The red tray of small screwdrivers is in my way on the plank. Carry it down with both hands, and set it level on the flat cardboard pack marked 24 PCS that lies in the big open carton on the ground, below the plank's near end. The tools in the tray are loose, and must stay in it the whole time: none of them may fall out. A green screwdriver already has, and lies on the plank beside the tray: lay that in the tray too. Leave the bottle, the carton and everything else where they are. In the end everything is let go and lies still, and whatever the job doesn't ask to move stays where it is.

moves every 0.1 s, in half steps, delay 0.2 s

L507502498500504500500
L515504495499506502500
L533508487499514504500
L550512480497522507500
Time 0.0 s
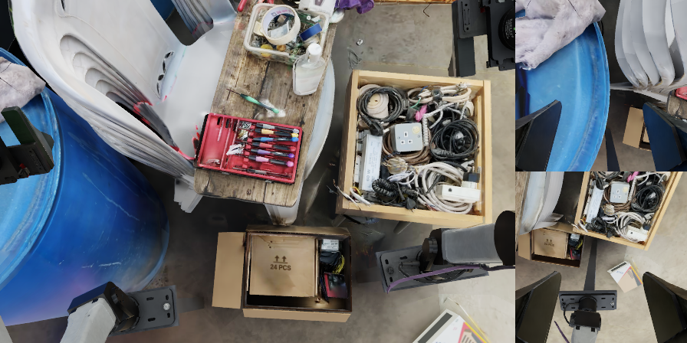C573 R578642336494589545599499514087 L399643309488558581599500514087

L571514471498532512500
L580516464497536514500
L564516466496530511500
L560518465496528511500
L564522466495530513500
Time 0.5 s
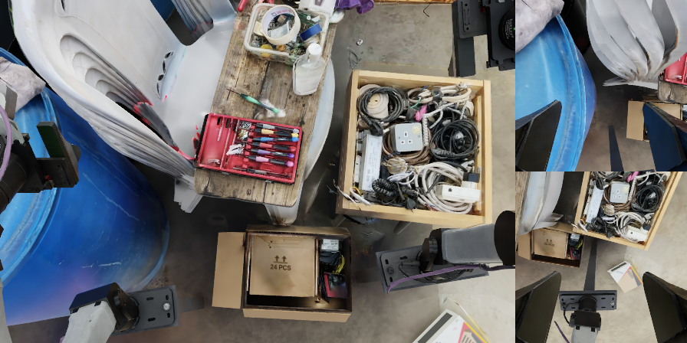C573 R578642336494589545599499514087 L411646306501558581600504497087

L561522468493530512500
L563520464495530513500
L563522464494530515500
L558524466495528513500
L558524471495528513500
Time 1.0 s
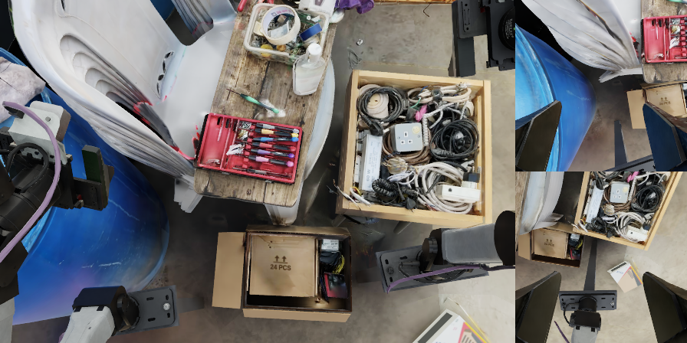C573 R578642336494589545599499514087 L425649301515560578596509475087

L560526476495528513500
L550522480496524511500
L552526494496524511500
L555530508495526513500
L547524511498522510500
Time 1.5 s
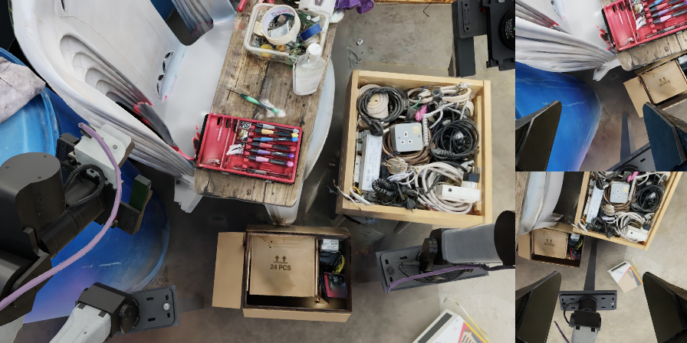C573 R578642336494589545599499514087 L440653296529564571586516451087

L553526531498526510500
L553524546503528510500
L551518545505528508500
L560520550505534508500
L566522551503540508500
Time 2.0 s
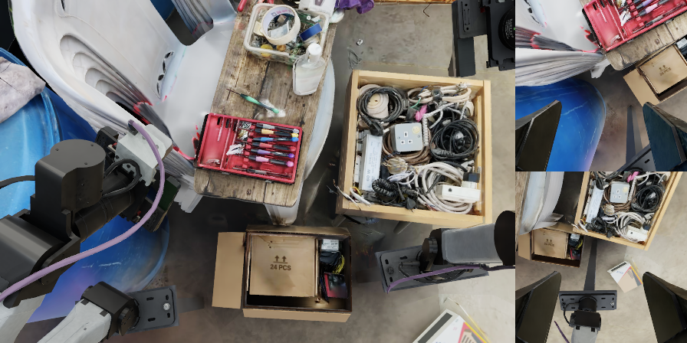C573 R578642336494589545599499514087 L449659299534570563576519438087

L564516546505540504500
L571514550503544503500
L576506552506546500500
L575500552507542498500
L576498554507546498500
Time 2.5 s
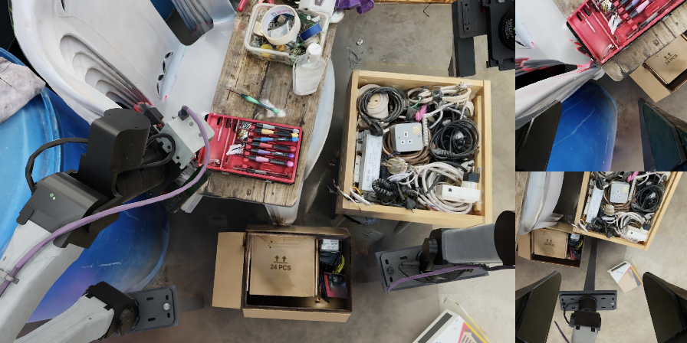C573 R578642336494589545599499514087 L457669308538577552562521424087

L576500559507548498500
L569498554507544498500
L567508555506544500491
L564512558504546501491
L559508554504542500494
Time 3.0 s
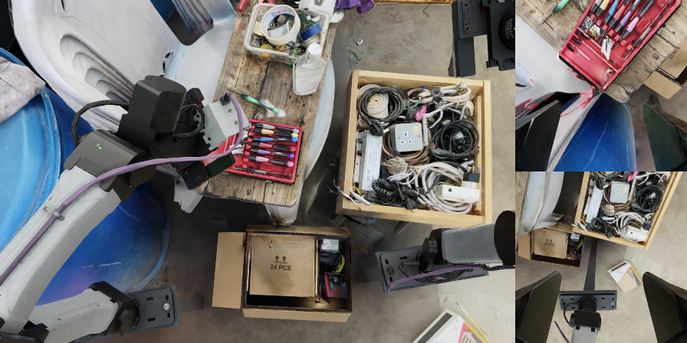C573 R578642336494589545599499514087 L467675318544580541542521412086

L553516558502544501490
L547520556502546501490
L542518552500544500494
L534530551497544503489
L532536551493546506489
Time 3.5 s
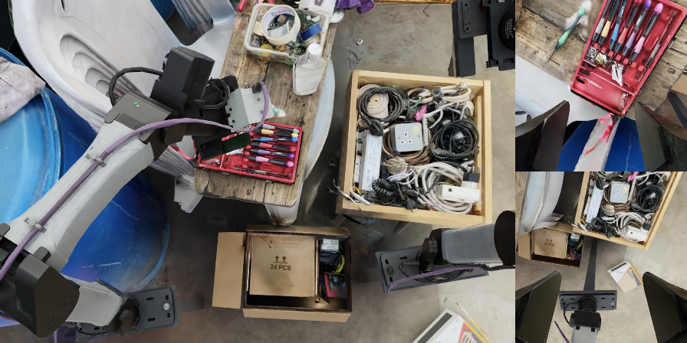C573 R578642336494589545599499514087 L477681330549582530520523405070

L531532544494542504493
L529538541492542505489
L526542538489544507490
L525536537489540507494
L521548534487538506492
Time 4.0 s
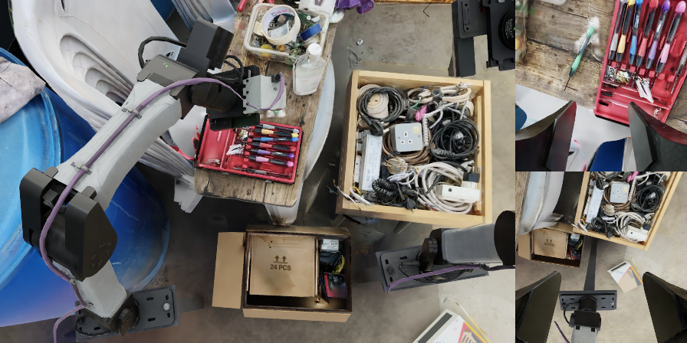C573 R578642336494589545599499514087 L483688342549585519497524403052

L518554526485538507492
L516546519485532505495
L513552511486526503500
L506550500484522503500
L508544501485518501500
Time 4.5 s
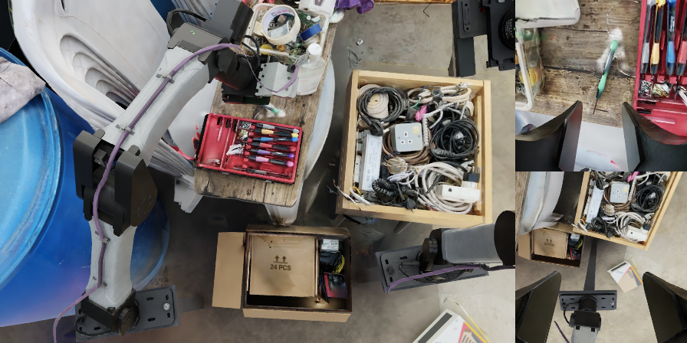C573 R578642336494589545599499514087 L488696355548587510477523405042

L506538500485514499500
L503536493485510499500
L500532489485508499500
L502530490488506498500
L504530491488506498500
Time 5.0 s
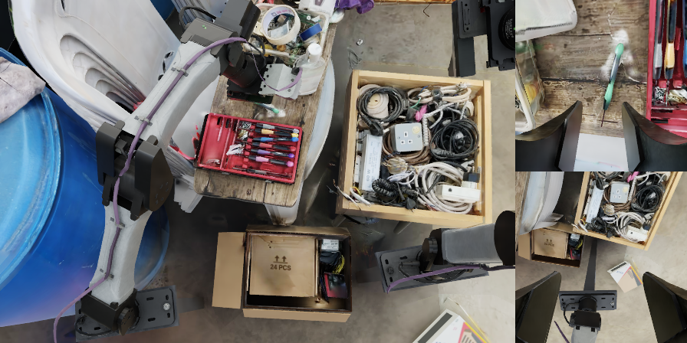C573 R578642336494589545599499514087 L490703358546589505470521407042

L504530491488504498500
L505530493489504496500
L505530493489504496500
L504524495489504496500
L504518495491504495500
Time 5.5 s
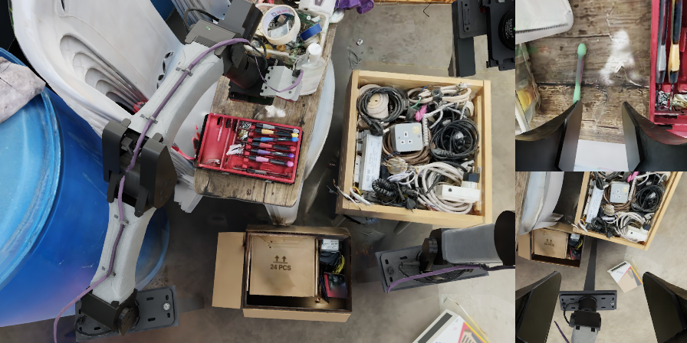C573 R578642336494589545599499514087 L490706359545589503469520407042

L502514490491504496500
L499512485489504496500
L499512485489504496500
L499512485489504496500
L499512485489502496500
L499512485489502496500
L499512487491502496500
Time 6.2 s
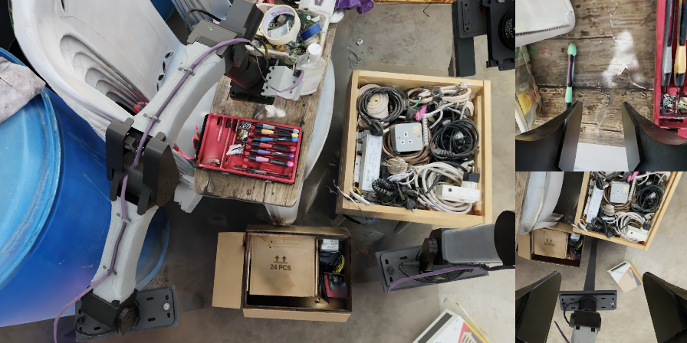C573 R578642336494589545599499514087 L491707360545589504468520407042

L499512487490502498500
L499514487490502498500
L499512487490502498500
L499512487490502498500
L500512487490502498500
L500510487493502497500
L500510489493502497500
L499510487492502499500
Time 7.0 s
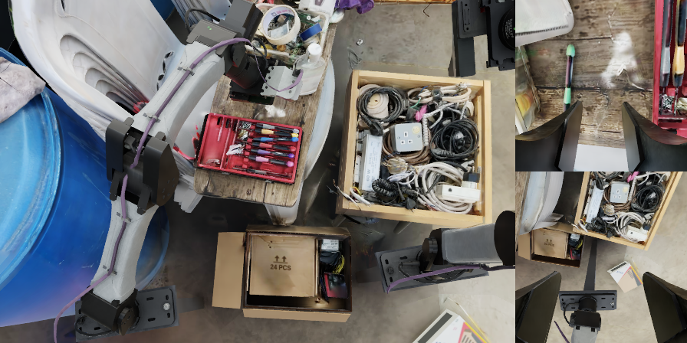C573 R578642336494589545599499514087 L491707360546589503468519407042

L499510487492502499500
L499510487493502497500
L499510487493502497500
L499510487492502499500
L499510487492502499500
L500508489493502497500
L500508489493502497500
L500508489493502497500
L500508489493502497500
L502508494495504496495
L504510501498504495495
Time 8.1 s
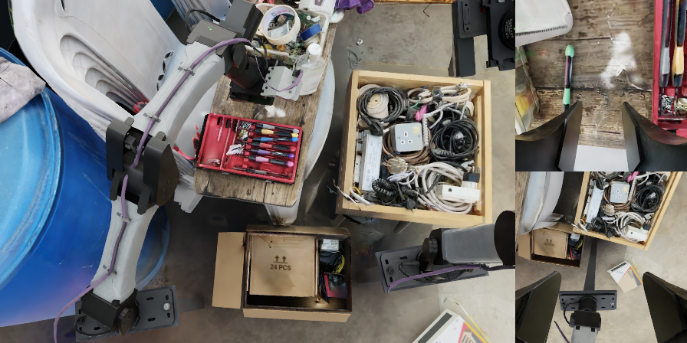C573 R578642336494589545599499514087 L491708359546589502468519407042

L508512518505506493495
L515512533512508490500
L520510548518512487500
L524506556523512485500
L524500554523512485500
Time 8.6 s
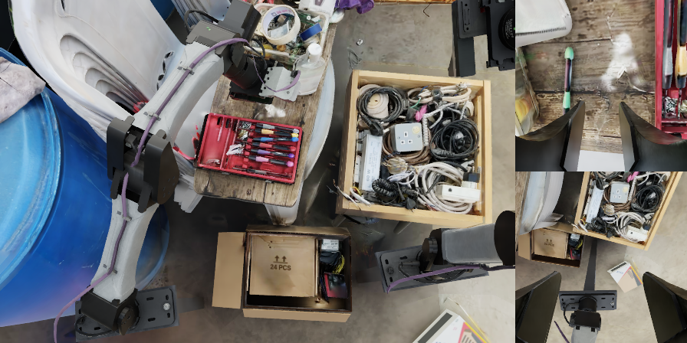C573 R578642336494589545599499514087 L491710361548588501466520408036

L523500547520510486500
L522498543518508487500
L520498537515508489500
L518498532515506489500
L517498530514506490500
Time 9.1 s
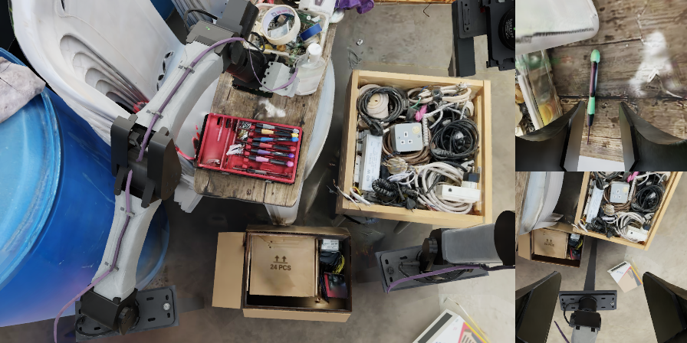C573 R578642336494589545599499514087 L494711368554584507463531413036

L515498529512506490500
L514504526512506492500
L511504521509504493500
L510502519508502495500
L510498514506502496500
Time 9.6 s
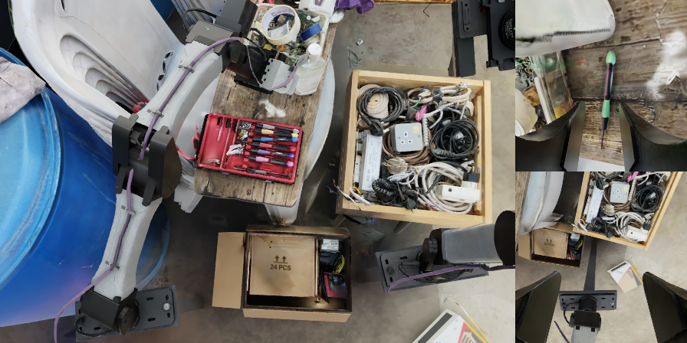C573 R578642336494589545599499514087 L495711371557581510461537416036

L509500510
L507500509
L508500507
L508500507
L508500507
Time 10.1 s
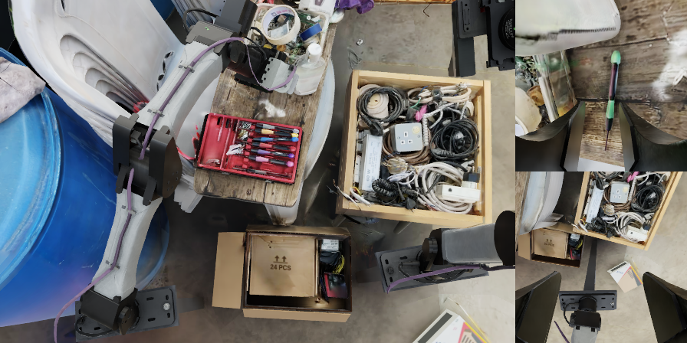C573 R578642336494589545599499514087 L495711373558581511461539416036

L508500507
L508500507
L506500507
L504498506
L504498506
L503496503
L501498503
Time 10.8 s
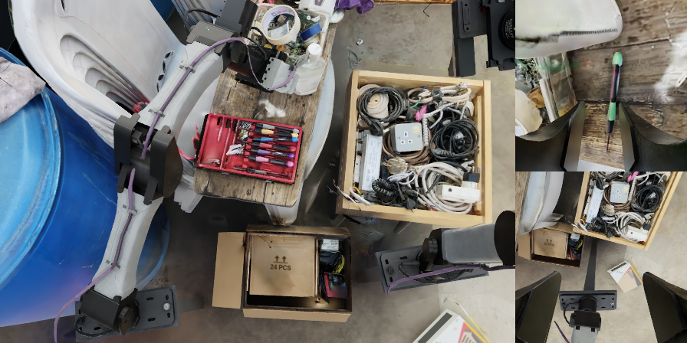C573 R578642336494589545599499514087 L496711373559580511461540417036

hold
hold
hold
hold
hold
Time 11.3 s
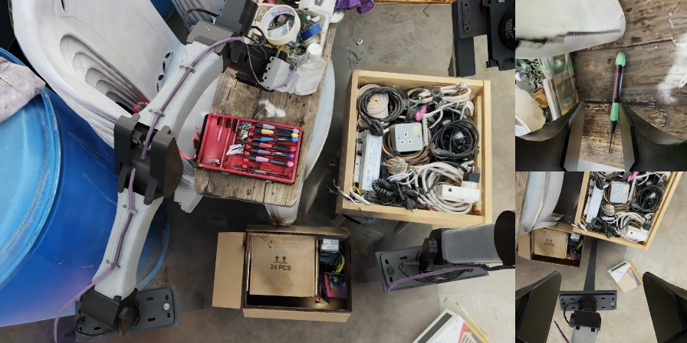C573 R578642336494589545599499514087 L496711374559580512461541417036

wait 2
L499508497497500501495
L500516496497500501495
L498530495495500502500
L497538492495500502500
L497538492493500502500
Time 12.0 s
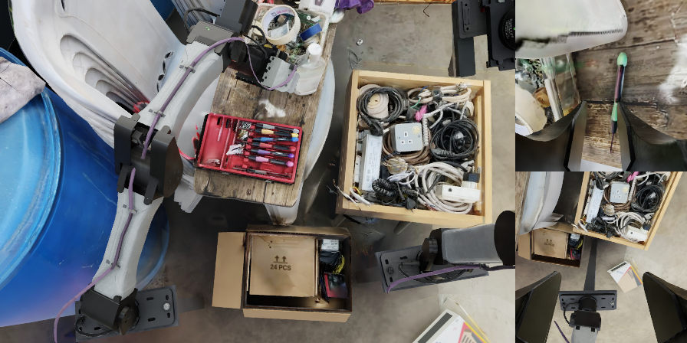C573 R578642336494589545599499514087 L496711374559580512461541417032

L497542492493500502500
L498536495
L498540495495500502500
L496538494495500502500
L496538494494500504500
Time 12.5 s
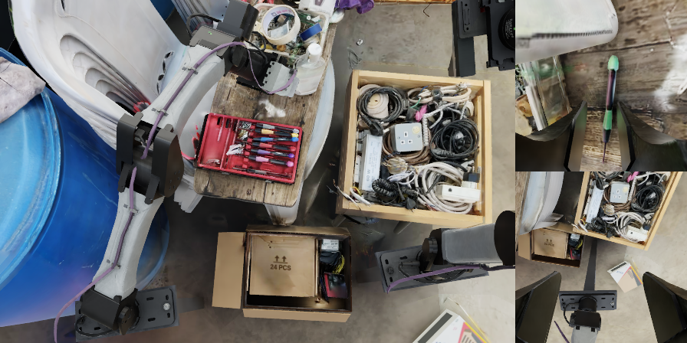C573 R578642336494589545599499514087 L496716373559580510461539417032

L495544492494500504500
L495544492492498503500
L495546492492498505500
L493546489492498505500
L492546486492498505500
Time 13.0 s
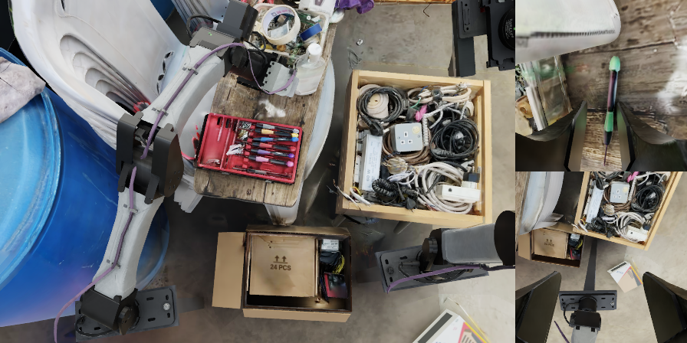C573 R578642336494589545599499514087 L497716374560579511461541417032

L492546488491498507500
L492546486491498507500
L490544486490498509468
L491544484490498509468
L490540486491498507484
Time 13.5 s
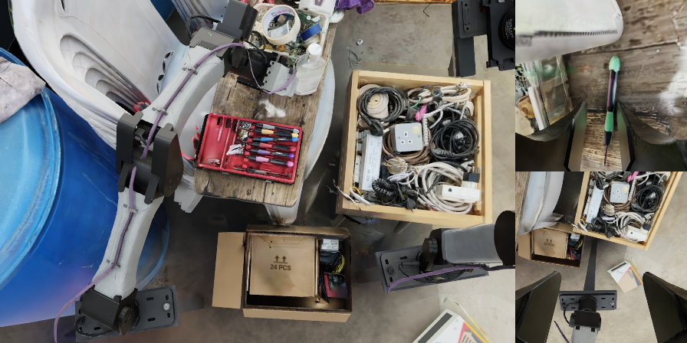C573 R578642336494589545599499514087 L497716374561579511462541417024

L490536486491498507491
L492536486491498507491
L492536486491498507491
L492536486491498507491
L492536486491498507491
L492538486491498507491
L492538486491498507491
L500500500500500500491
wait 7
L497494497
L494488493
L486468486
L480448480
L471424463497498501491
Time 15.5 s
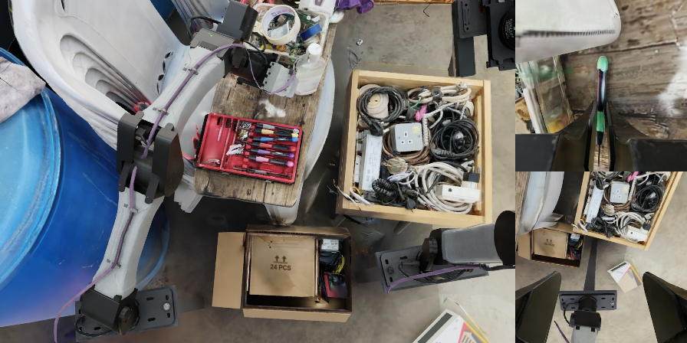C573 R578642336494589545599499514087 L497717374561579511462541417010

L463400450
L462382430493494502491
L469366424495490502491
L479370419495488502491
L486388413492484503491
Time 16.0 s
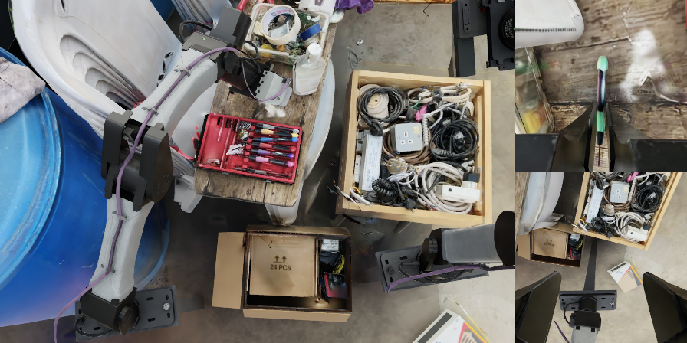C573 R578642336494589545599499514087 L492713364558581505460533415010

L490414419492484505491
L496434413486484508491
L500444410484482509491
L496444413483480511491
L497444411483480511491
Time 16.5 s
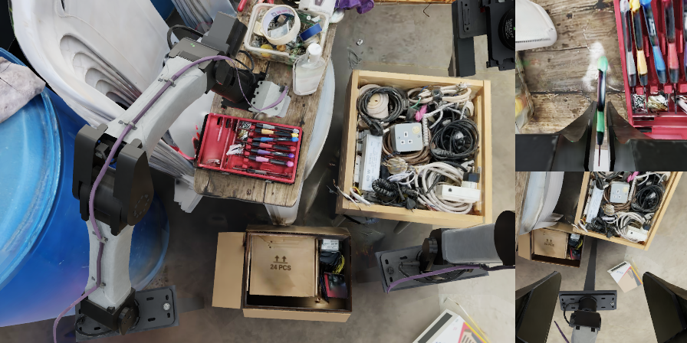C573 R578642336494589545599499514087 L489704349555583500465523409010

L498444409485478511491
L496448413486480510491
L496458419488480510491
L495466434491482507491
L493472444493484506491
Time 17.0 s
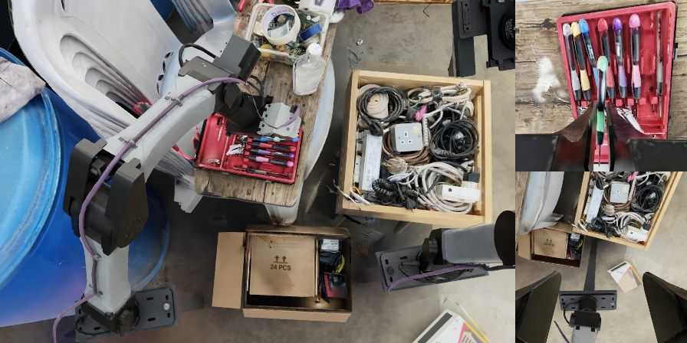C573 R578642336494589545599499514087 L490704332549587491471507405010

L495466462499486504491
L500466478504490500491
L502464488510492497491
L504466491511492498491
L507466494512494496491
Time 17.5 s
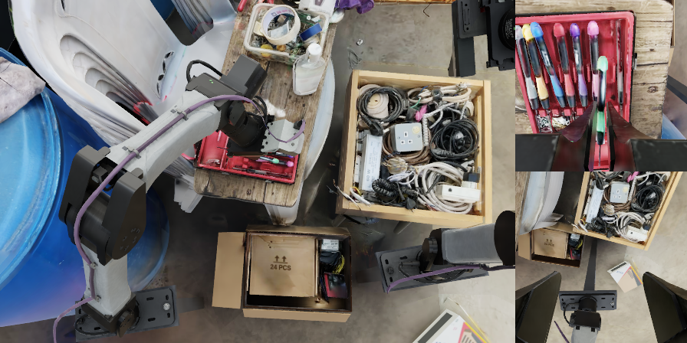C573 R578642336494589545599499514087 L489708321545588485477495403010

L508464497512494496491
L506458502513496494491
L505460504515496495491
L505462504515496495491
L506462502513496494491
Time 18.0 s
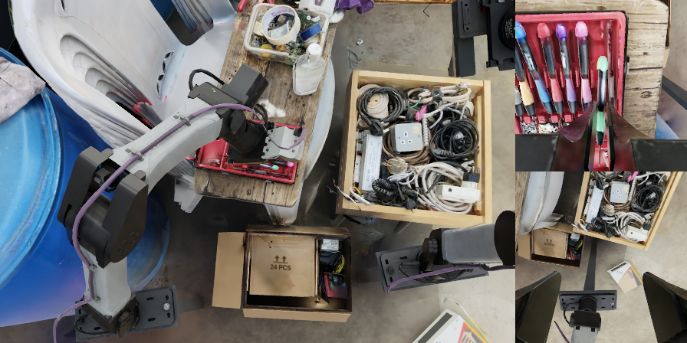C573 R578642336494589545599499514087 L489711319544588484478493403010

L507458505513496494491
L506454507515496495491
L506452507515498495491
L506450507512498496491
L506450507512498496491
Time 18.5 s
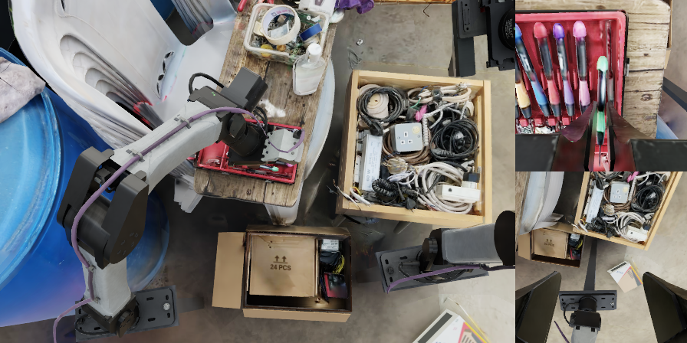C573 R578642336494589545599499514087 L489712318545588485479494402010

L506450507512498496491
L506450507512498496491
L506450507512498496491
L506450507512498496491
L506454507512498496491
L502464505510498497491
L500482504
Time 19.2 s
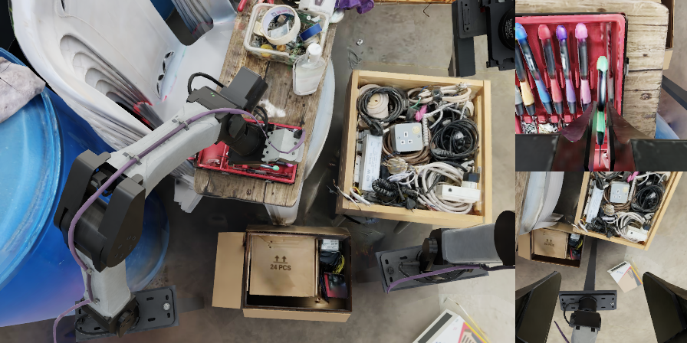C573 R578642336494589545599499514087 L489709318546588487479497402010

L497496501
hold
hold
L503508499500496500491
L505518498499494502491
L505520498499494502491
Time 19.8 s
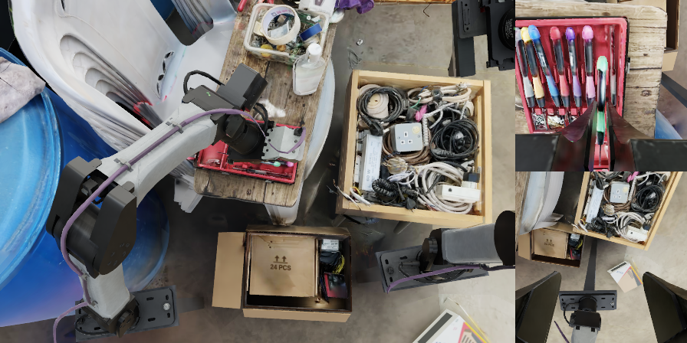C573 R578642336494589545599499514087 L490706319546588490479500402010

L505524498
L504526500502494501491
L504530500502494501491
L504532500
L505528504
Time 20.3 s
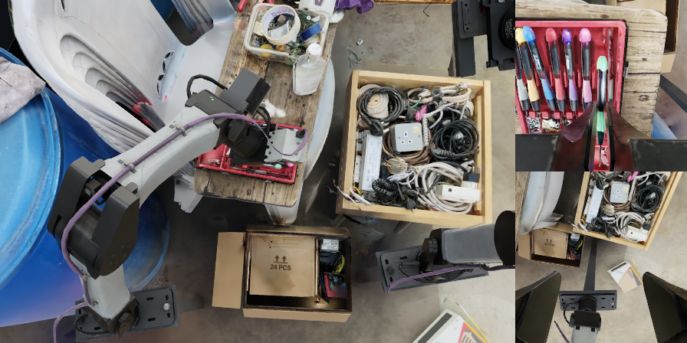C573 R578642336494589545599499514087 L490708318546588491482499402010

L504528506
L502528505
L501524503
L500524500
L498522499497498503514
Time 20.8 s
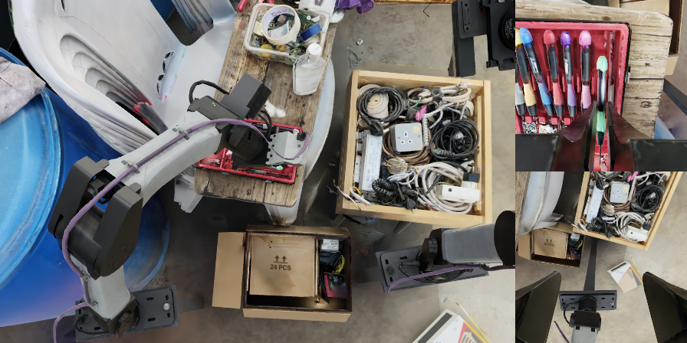C573 R578642336494589545599499514087 L491711318547588493483501401010

L498522499497498503511
L498522499497498503509
L498522499
L498522499
L498522499
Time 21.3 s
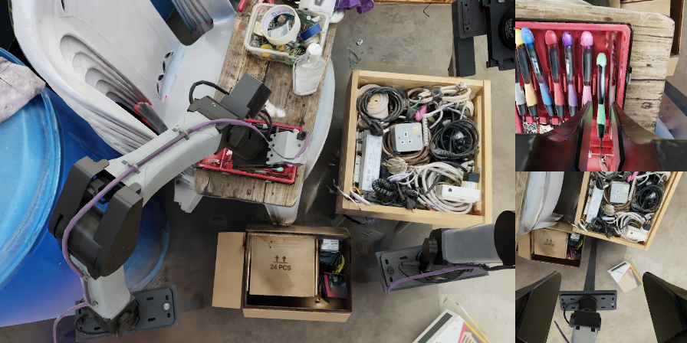C573 R578642336494589545599499514087 L491711318547588493484501401020

L498522499
L498522499
L499522497
L499522497
L499522497
L499522497
L497522497
L497522497
L497518497
L498512499
L498510499
L498510499
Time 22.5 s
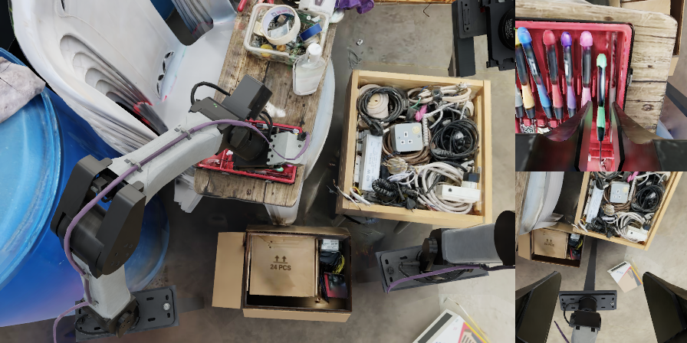C573 R578642336494589545599499514087 L491712318546588493484500401020

L498510499
L498510499
L498510499
L498506499
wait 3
L498492499
L498484499
L497464501
L497444503499496502500
L493432508499486504500
L486424514500478504500
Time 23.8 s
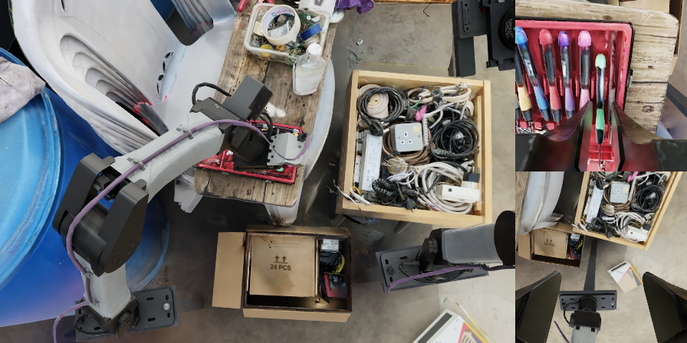C573 R578642336494589545599499514087 L491713318545589492484499401020

R494506498 L475434514499466508500
R489510496 L468440518498456512500
R473524492498504499500 L466442521498450512505
R458530486500506500500 L463444529500446513505
R445536481503512499500 L461448530500446513506
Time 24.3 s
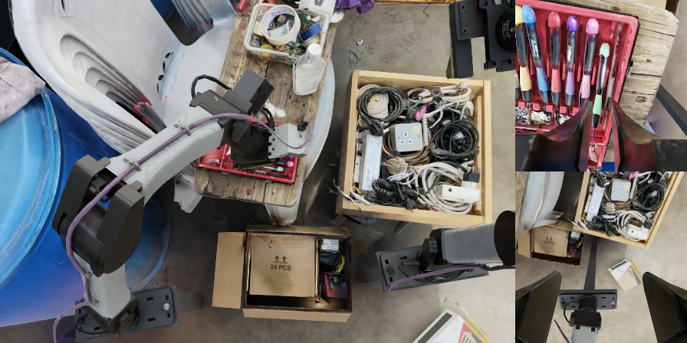C573 R577644336494590543599500515087 L489709318540591494499494400021

R445538481505516498500 L462450528500448513500
R456530488505518498500 L469452525501456509500
R458532493507520498500 L470456523501458509500
R455538494507522498500 L468460522500458511500
R452540491505522498500 L470460523500460511500
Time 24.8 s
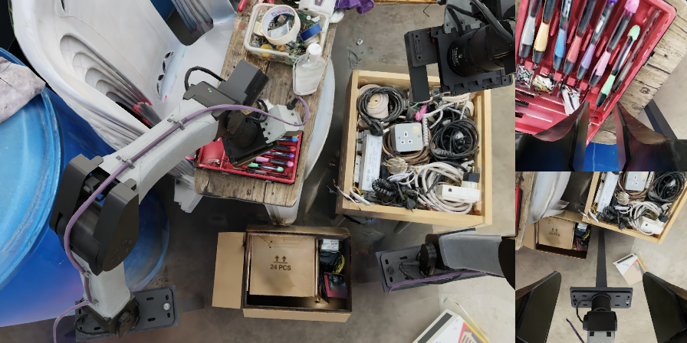C573 R564654331494592538599500516087 L484707322532595502528492404027

R449540489505522498500 L470464523500460511500
R448540491507524498500 L466470521498460512500
R450540490507522498500 L465476519498460512500
R450540492507524498500 L465478519495460513506
R449540494507524498500 L463484518494458515506
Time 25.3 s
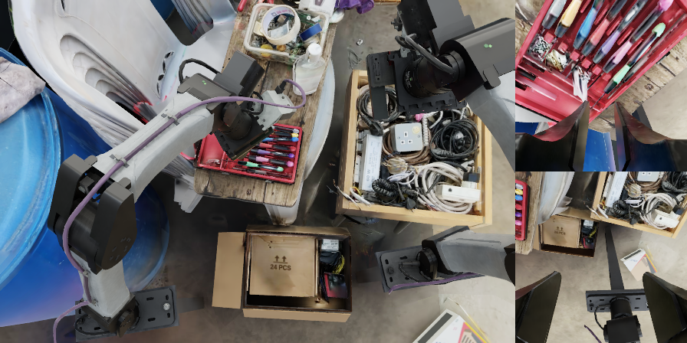C573 R552665327497594535599498512087 L480704325526596508549494413027

R449544494505524498500 L466486517494460515500
R447550493503522497490 L462486516494460515500
R445558492501522496490 L462484516494460515500
R447558493500522496492 L462484516495460513500
R445558492501522496484 L462484516495460513505
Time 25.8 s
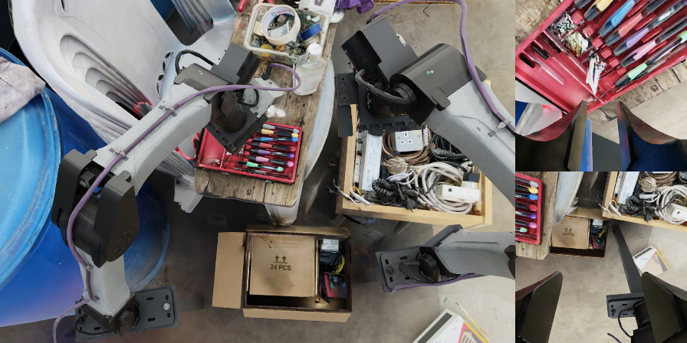C573 R540673323500594535600498506082 L476703327517598510567495426032

R443558493501522496485 L463484514494460515505
R444558490501522496491 L463484514494460515500
R444558490500522496482 L463486514494460515500
R444560490500520496482 L460486510492460516500
R444558490500520496489 L460484510492460516500
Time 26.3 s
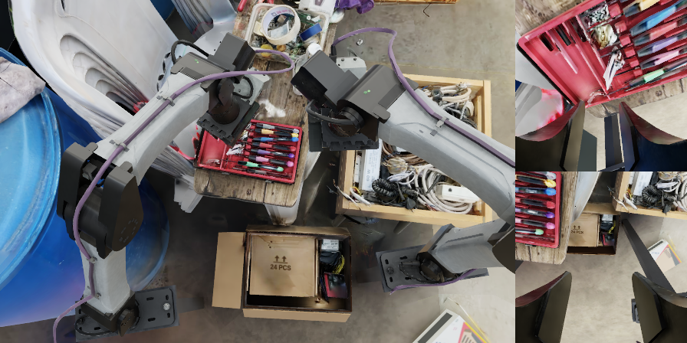C573 R527684319503595532600497500062 L472703330509599510582498442037

R446562490501518496486 L458486510492458516500
R445564492501518496486 L456486509492456516500
R456554496503516497491 L459488506492462516500
R468554501504516495492 L459498506494468515505
R476548506506514496492 L459506502495474513505
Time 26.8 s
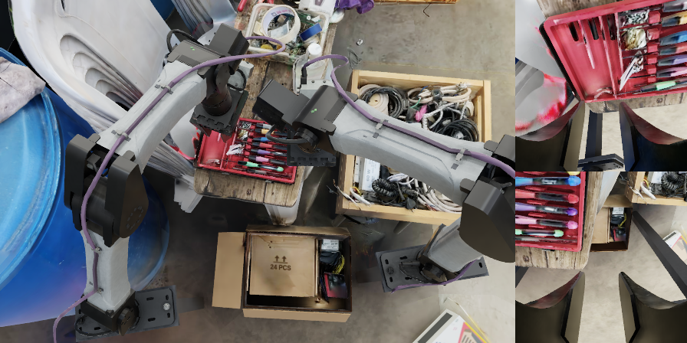C573 R514696315506596528600496494036 L467703333501600507593502463037

R483548506506512496495 L461508502495476513500
R492538505504510495500 L466506500494482511500
R500534504504508495500 L467514498495488509500
R507530505503506493500 L468516499495492507500
R509532504503506493500 L471516498497494507500
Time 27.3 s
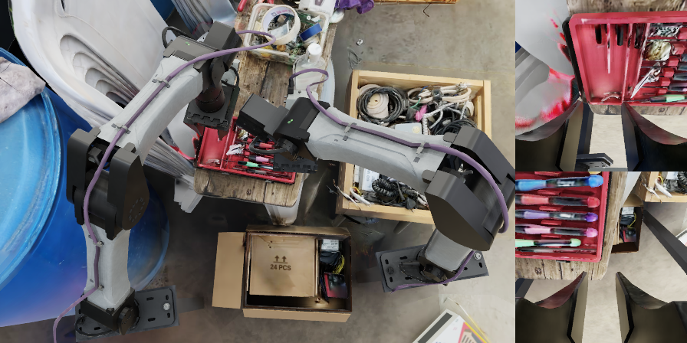C573 R508704315505596528599497490029 L464705335496600506597505476041

R511532504502506490500 L472518500498494506500
R512530502502506490500 L475518503500494506500
R514524503503504493500 L479512505500496504500
R515522501503504493500 L478512507500496504500
R516524502503504493500 L477514504
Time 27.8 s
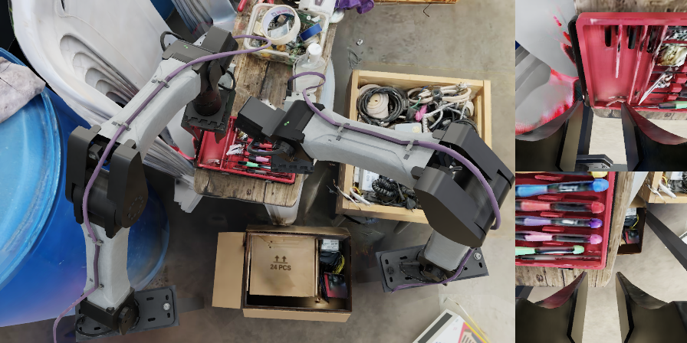C573 R507707315505596528599498489029 L461708334494600504597506478041

R516520504503504493500 L477516504498496506500
R516518504504504491500 L478512502498498506500
R516516502502504490500 L482508504
R516516502502504490500 L482502502
R518514503502504490500 L482502502
